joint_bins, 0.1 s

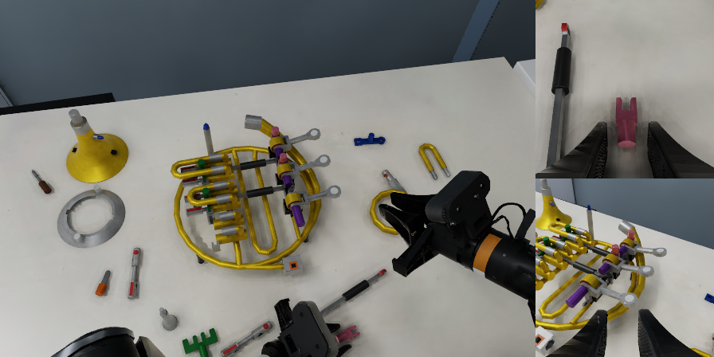R joints -5 59 -15 -75 -36 55, 267 -190 201, 77 49 -40, 54 -84 0, 21. L joints -67 116 -30 -1 -51 2, 146 -101 13, 22 -83 -51, -97 -25 -1, 28. Camera -5 37 736, 54 -9 -83, -17 -99 0

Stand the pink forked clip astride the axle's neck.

128 128 128 128 128 128 54 128 128 128 128 128 128 70
